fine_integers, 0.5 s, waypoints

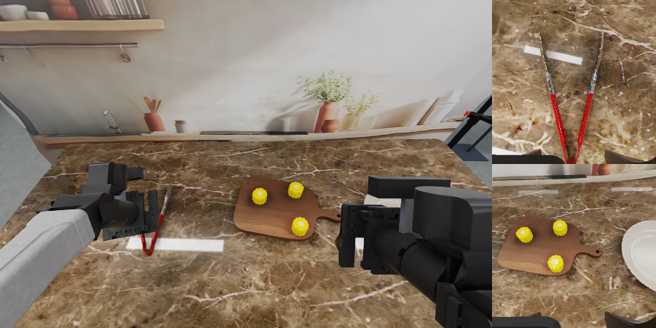R 333 -218 224, 74 0 -67, 0 -100 -1, 74. L 428 265 83, 49 10 -86, 20 -98 0, 74. Camera 160 -7 625, 69 0 -73, 0 -100 0
33300,-21771,22433,-28634,103,-12748,7400,42750,26524,8323,-29693,-3007,-8001,7400

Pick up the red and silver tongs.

33298,-21772,22426,-28636,103,-12745,7400,42697,26884,6056,-29675,-3108,-7856,7400
